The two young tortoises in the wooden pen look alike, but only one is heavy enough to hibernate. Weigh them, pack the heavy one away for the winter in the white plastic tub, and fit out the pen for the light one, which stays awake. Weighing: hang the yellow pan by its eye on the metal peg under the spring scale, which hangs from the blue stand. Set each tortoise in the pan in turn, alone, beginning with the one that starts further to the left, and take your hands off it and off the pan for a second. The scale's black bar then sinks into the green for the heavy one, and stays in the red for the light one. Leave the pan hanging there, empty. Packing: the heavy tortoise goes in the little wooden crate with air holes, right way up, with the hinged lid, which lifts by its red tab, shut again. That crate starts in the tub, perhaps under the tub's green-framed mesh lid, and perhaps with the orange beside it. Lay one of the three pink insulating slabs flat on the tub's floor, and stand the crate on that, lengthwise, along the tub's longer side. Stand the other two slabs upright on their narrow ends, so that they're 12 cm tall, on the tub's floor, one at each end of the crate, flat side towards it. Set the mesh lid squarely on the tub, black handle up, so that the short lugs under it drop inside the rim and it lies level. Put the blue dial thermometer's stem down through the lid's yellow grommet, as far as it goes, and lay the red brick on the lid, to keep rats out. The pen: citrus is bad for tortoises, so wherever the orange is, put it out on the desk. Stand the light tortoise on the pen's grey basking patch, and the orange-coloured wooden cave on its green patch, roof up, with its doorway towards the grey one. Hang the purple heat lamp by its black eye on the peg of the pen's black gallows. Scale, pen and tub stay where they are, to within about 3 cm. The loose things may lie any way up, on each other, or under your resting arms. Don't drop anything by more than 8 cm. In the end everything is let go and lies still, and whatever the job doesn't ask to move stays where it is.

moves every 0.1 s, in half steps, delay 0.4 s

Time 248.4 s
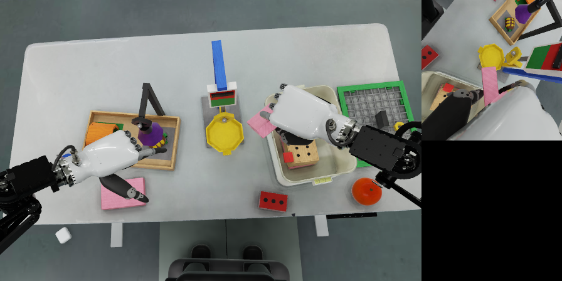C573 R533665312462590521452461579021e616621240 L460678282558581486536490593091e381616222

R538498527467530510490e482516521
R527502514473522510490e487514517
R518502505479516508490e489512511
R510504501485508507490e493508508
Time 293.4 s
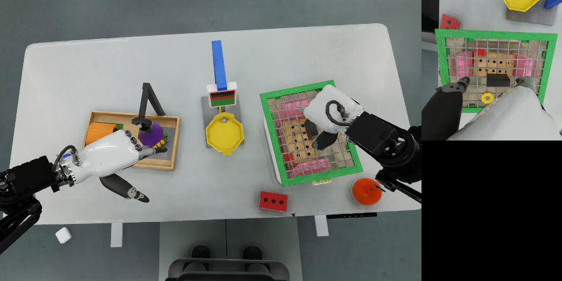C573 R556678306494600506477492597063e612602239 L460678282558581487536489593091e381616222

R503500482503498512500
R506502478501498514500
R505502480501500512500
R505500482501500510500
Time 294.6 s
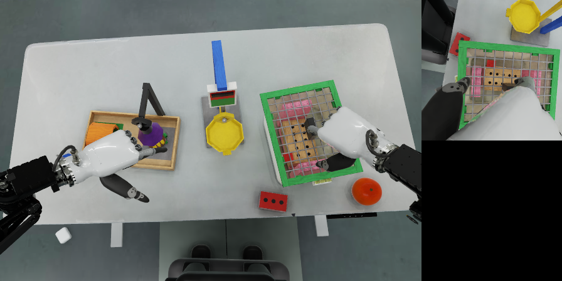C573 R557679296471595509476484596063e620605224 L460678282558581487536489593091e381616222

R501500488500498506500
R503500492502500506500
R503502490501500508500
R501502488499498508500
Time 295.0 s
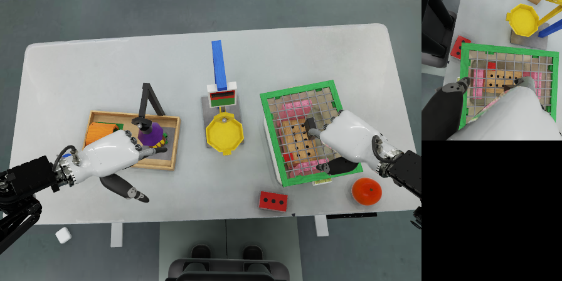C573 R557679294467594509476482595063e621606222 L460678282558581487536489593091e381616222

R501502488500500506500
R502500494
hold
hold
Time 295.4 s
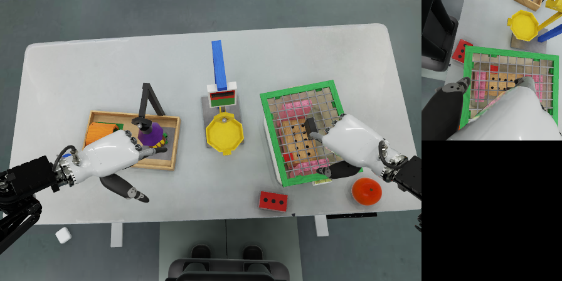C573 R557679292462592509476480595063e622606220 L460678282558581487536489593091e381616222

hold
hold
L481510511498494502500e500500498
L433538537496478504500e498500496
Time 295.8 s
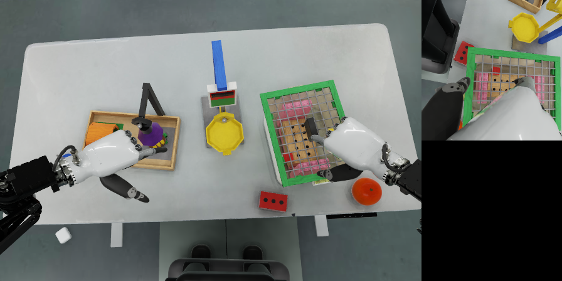C573 R557679291461591510477480595063e622606219 L460678282558581487536489593091e381616221

L369572560493462510500e498500494
L317596561491452517500e499502492
L294598541492452523500e497502490
L310584516494460524500e499500490
L372552500497474518500e498500494
L446520498497490508500e500500498
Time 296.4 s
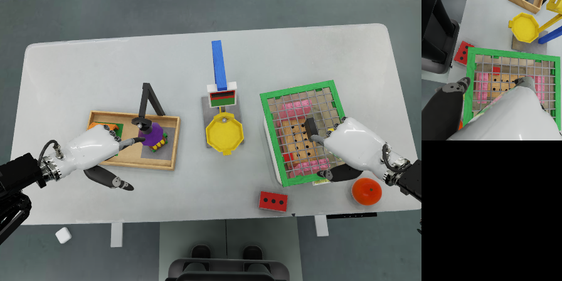C573 R557679291461591510477480595063e622606219 L437690293554584497515494599091e381616221

L488504499
hold
hold
hold
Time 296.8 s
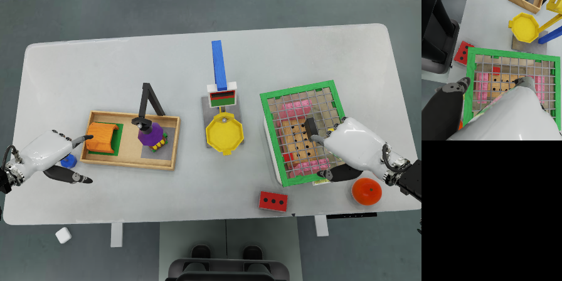C573 R557679291461591510477480595063e622606219 L411701294544590504496497600091e381616219

L469518512500488506500e500510504
L395556530496464522500e499528508
L337584530492444531500e497544508
L357576507492452525500e498542504
L434540493495478512500e498522500
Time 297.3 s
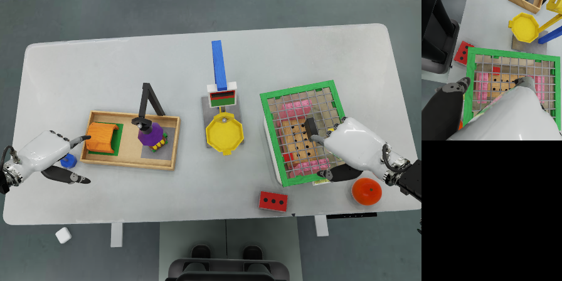C573 R557679291461591510477480595063e622606219 L408702296542591505493497600091e381618219

L486512495498496504500
L502500502
hold
hold
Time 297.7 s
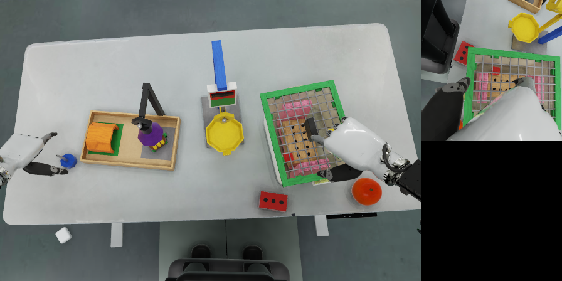C573 R557679291461591510477480595063e622606219 L383715299524597511464498593091e380623220

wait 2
L500500500500500500468
L500500500500500500468
L500500500500500500486
hold
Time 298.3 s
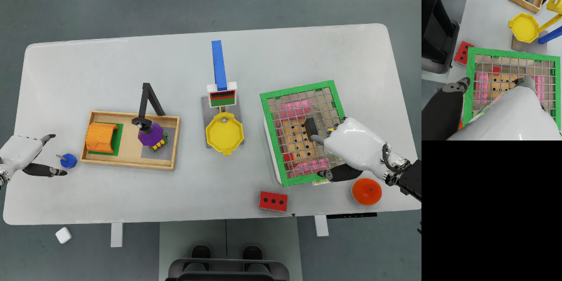C573 R557679291461591510477480595063e622606219 L383715299523597511464498593091e380623220

hold
hold
hold
L506522500500498500500
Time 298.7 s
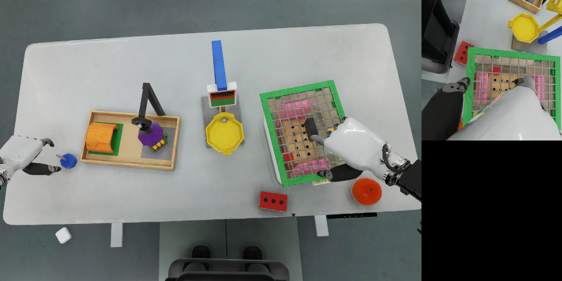C573 R557679291461591510477480595063e622606219 L383715299523597511464498593059e380624221

L512540503
L512534499
L508530501498498500500
L506530502
L508532499
L506526498500498500500
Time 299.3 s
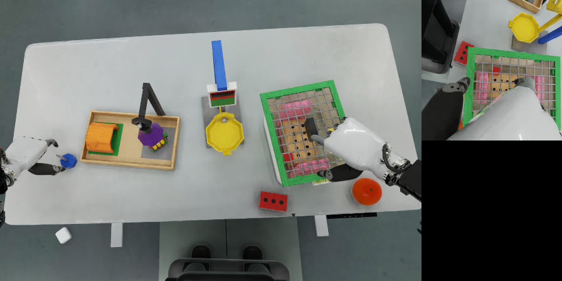C573 R557679291461591510477480595063e622606219 L385720300523597512464498593059e381627222

L502522498
L504520498
L502518500
L502516500
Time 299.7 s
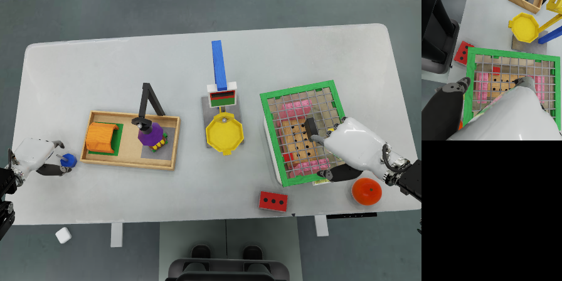C573 R557679291461591510477480595063e622606219 L386725301523597512462497593059e382630224

L502516500
L500514498
L500508496498500500462
L500506494498500500462
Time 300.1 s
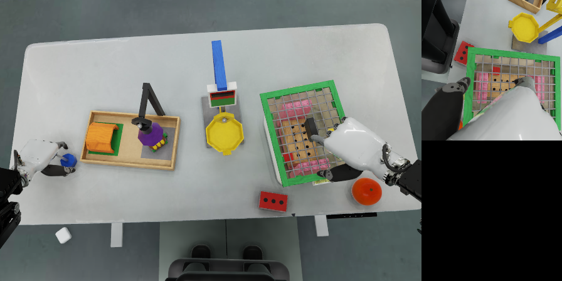C573 R557679291461591510477480595063e622606219 L387728301523597512462497592059e382632225

L498506494498500500484
L497508492498500500487
L497508492498500500487
L497508492498500502487
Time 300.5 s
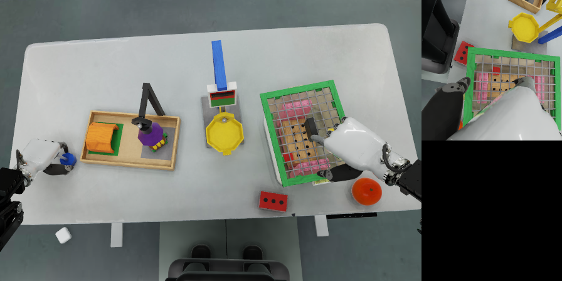C573 R557679291461591510477480595063e622606219 L388729302523596513462497592038e382633226

L497508492
L497508492
L497508492
L497508492
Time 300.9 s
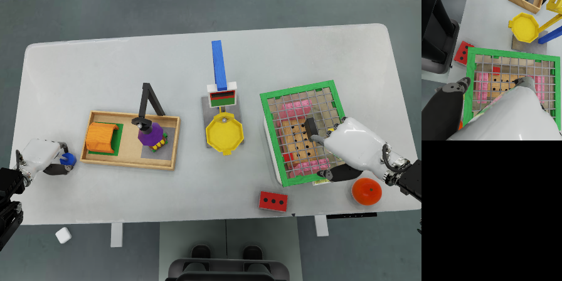C573 R557679291461591510477480595062e622606219 L388729302524596513462496593038e382634226

L497508492
L497508492
L497508492
L497508492
L499484492494498496490
L501460490493498489490
L512436499496496478490
L520432501494492469490
L532440498490490467490
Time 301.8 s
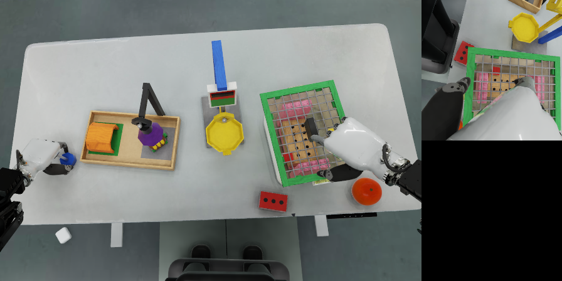C573 R557679291461591510477480595062e622606219 L388729300525596511462499592038e382632225

L542446497490488467490
L550454496492490467490
L546464495492490471490
L534476497494492479490
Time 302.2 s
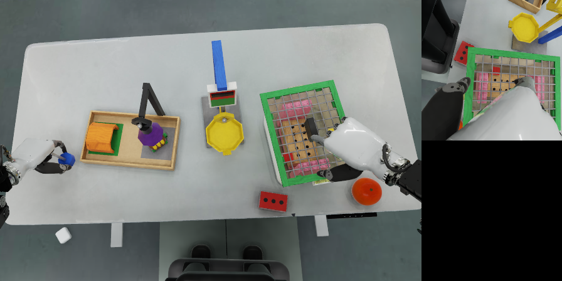C573 R557679291461591510477480595062e622606219 L393717299543590507459513590038e381627223

L524452500497496488490
L520426499497496490490
L510442505500496494490
L500478504
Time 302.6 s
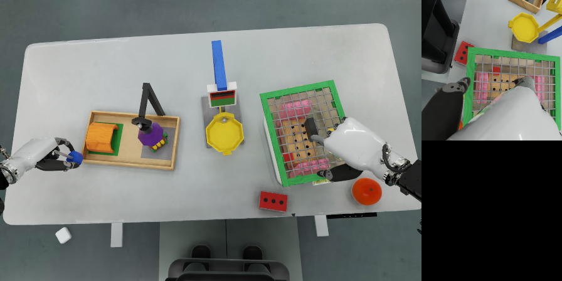C573 R557679291461591510477480595062e622606219 L403710298560580505457527586038e380623220

hold
hold
hold
hold
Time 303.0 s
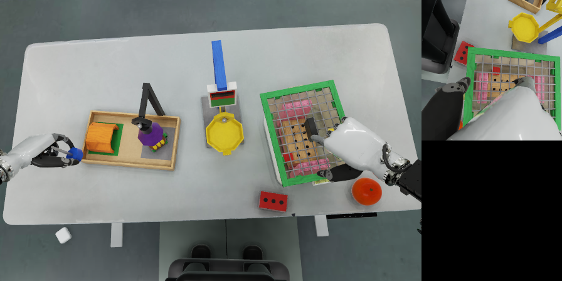C573 R557679291461591510477480595062e622606219 L405701298564577505456531585038e380620218

L512500501500500496490e500502502
L548504500499500484490e501512508
L601508495494502467490e501528514
L643508489492502451490e503542520
L674500481489500439490e506554525
L689488472483498431490e508562523
L689472466480496424490e513570519
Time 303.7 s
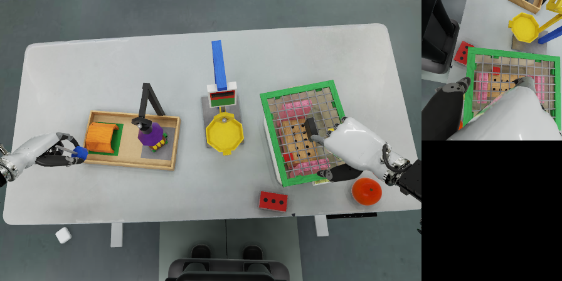C573 R557679291461591510477480595062e622606219 L415701298572569505460536584038e380623220

L677458463474492422490e517576513
L661444462468488421490e519578507
L637438464466486423490e522576502
L611438470465486431490e524570496
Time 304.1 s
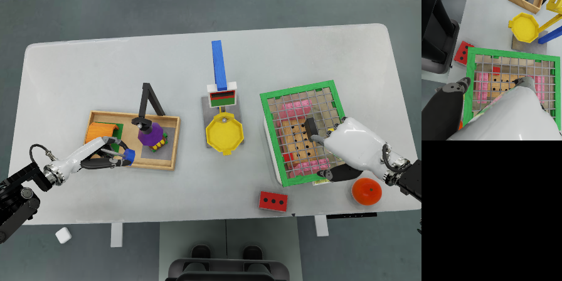C573 R557679291461591510477480595062e622606219 L450697295596528503481559579038e382634223

L586444476464488439490e525562492
L564452481470490450490e523552490
L543464487477492462490e519540489
L525478494486496477490e511524493
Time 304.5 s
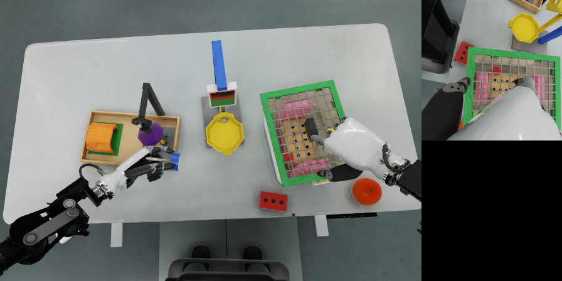C573 R557679291461591510477480595062e622606219 L478685289596477513510578562038e386647224

L510490497495498492490e504510496
L502496498
hold
hold
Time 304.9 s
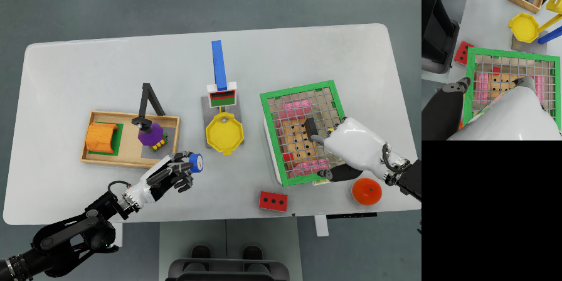C573 R557679291461591510477480595062e622606219 L487677287586455524529582549038e389655223

hold
R492502501502498502500e500502506
R468506504504494502500e496508526
R433514505504488504500e490518551
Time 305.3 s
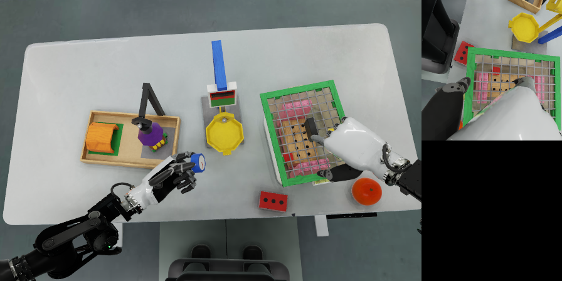C573 R557679291461591510477480595062e622607220 L488677286586454525530582549038e390656223

R394522498503484512500e484534575
R365524488500484522500e477554587
R343518474498486532500e472574586
R334508464495488540500e464592580
R341494456491494545500e461606565
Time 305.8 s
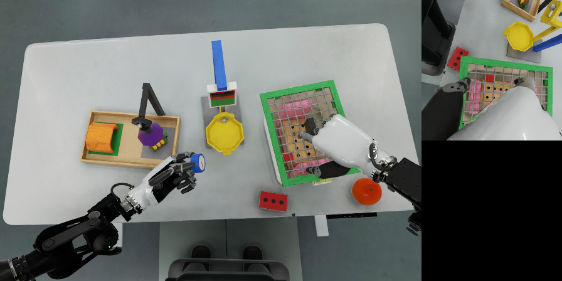C573 R545679294456589513473473592062e620611227 L488677286586454525530582549038e390656223

R361478458488500549500e459608545
R388472464486504547500e462600527
R420474472485506537500e467582514
R453484480488504523500e478552504
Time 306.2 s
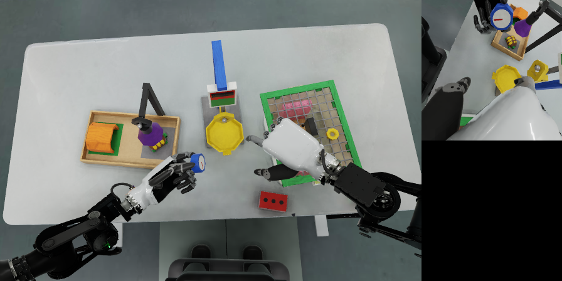C573 R514677291434574511476465590062e614625241 L488677286586454525530582549038e390656223

R479496488495502510500e490524501
R494500498
hold
hold
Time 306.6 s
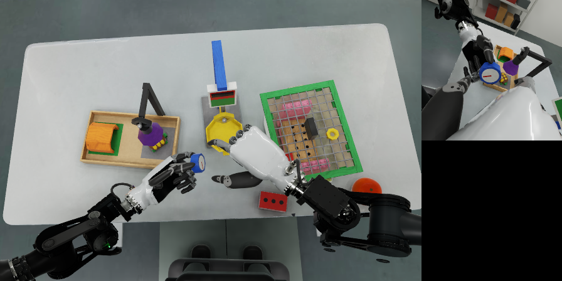C573 R498672286417555509488467594062e609640246 L488677286586454525530582549038e390656223

hold
R492504499
R488508499
R488510501
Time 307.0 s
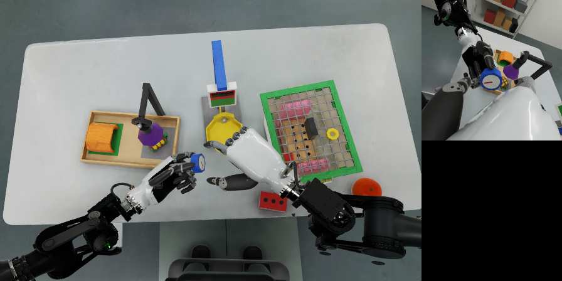C573 R497672286417554509489467594062e607643246 L488677286586454525530582549038e390656223

R488510501
R490508501
R490506501
R492506501e494520496
R492506501e494522494
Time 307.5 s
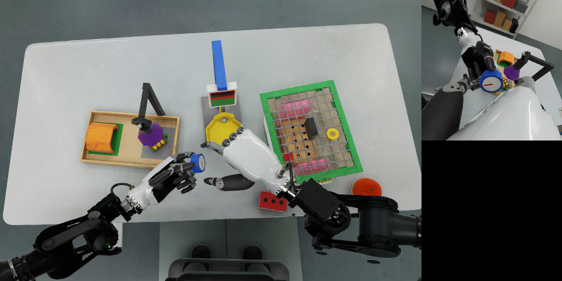C573 R495673286417554509489467594062e606644247 L488677286586454525530582549038e390656223

R492512497
R492508499
R492506499
R492508501
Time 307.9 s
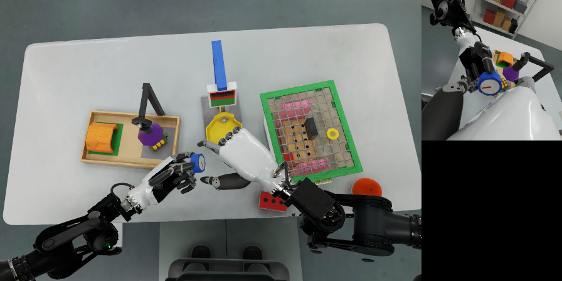C573 R494674287416554509489467594062e604647247 L488677286586454525530582549038e390656223

R492508501
R492508501
R492508499e493522491
R492506499e495522490
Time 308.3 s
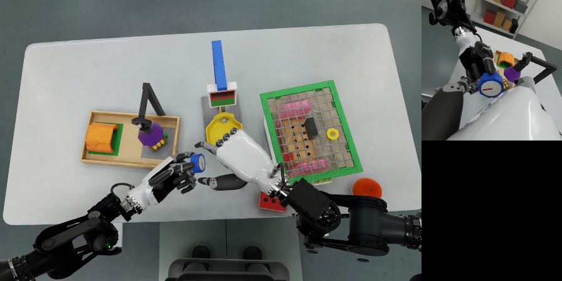C573 R492675287416554509489467594062e603649247 L488677286586454525530582549038e390656223

R496508496496500500461
R498504500498498500461
R500502502500500500485
R502502502500500500486
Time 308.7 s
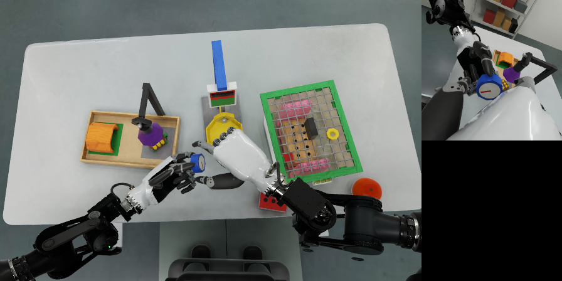C573 R490676287416554509489467594062e602651247 L488677286586454525530582549038e390656223

R502502502500500500486
R502500502500500498486
hold
hold
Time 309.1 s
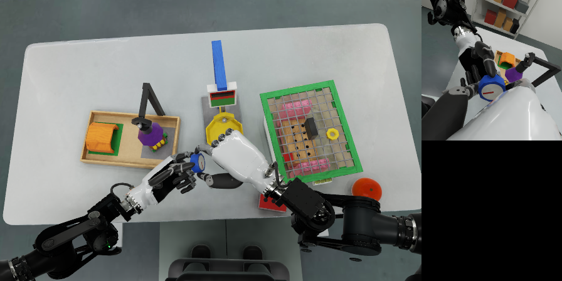C573 R490676287416554508489468594039e602652247 L487677286586455525529582549038e390656222

hold
hold
L500500500500500500528
L500500500500500500528
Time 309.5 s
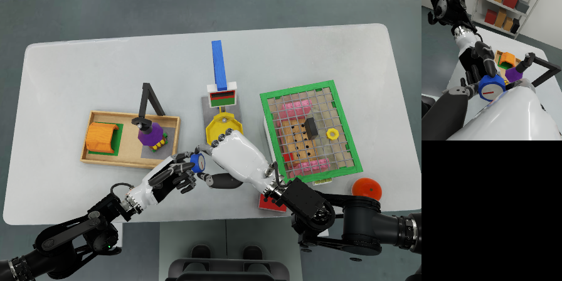C573 R490676287416554508488468594039e602652247 L487677286586455525530582549038e390656222

L500500500500500500518
L500500500
L500500500
hold
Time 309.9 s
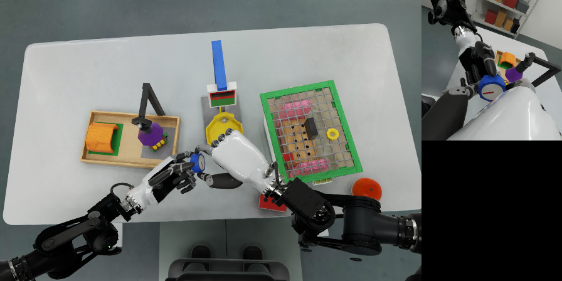C573 R490676287417554508488468594039e602652247 L487677286586455525530582549056e390656222

L500500500
L479514492
L455526485
L442540478505502512500
R496498496 L442542474512504521500
R498498498 L446532472516504527500
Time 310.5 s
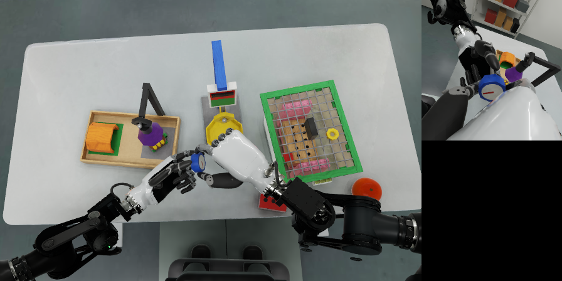C573 R490677287417555509489468594039e602652247 L487677286585453524531581549058e389655222

L450522468516504533500
L452506476517504535500
L451498484520504534500
L445490506522508530500
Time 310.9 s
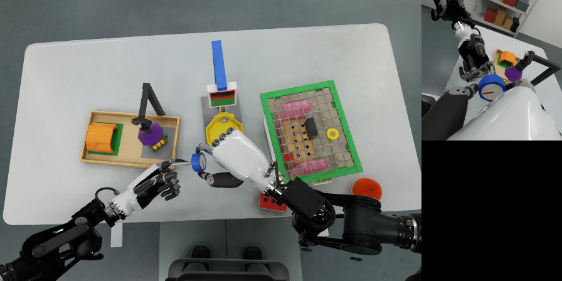C573 R491677287417555509489468594039e602652247 L476683280591462517523580555058e385649218

L442484526522512528500
L445474542524514530500
L452470547524514530500
L461464545524512532500e496466502
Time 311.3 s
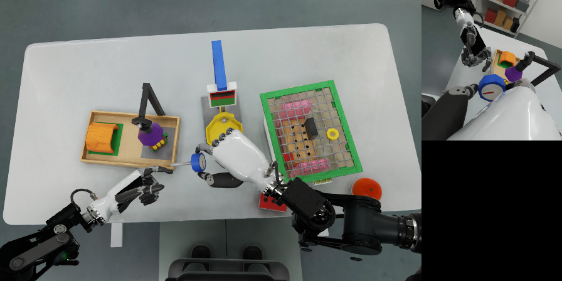C573 R490677287417555508488468594039e602652247 L467683276598481508509576565058e381638216

L465464541522512532500
L467462538522512532500
L465460538522510532500
L459454539524510530500
